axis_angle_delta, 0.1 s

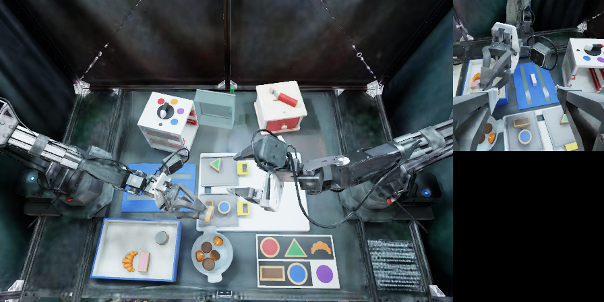R -53 -24 329, 16 86 -48, 98 -18 -1, 61. L -120 53 249, -29 -96 0, -15 5 -99, 35. Camera -255 -14 878, 42 1 -91, 1 -100 -1

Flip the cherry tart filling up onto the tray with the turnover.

right position: 0.0 0.0 0.0; rotation: -0.89 0.42 -0.18 0.1; gripper: 6.1
left position: 2.7 -0.8 1.8; rotation: -0.98 -0.03 0.21 11.9; gripper: 2.4
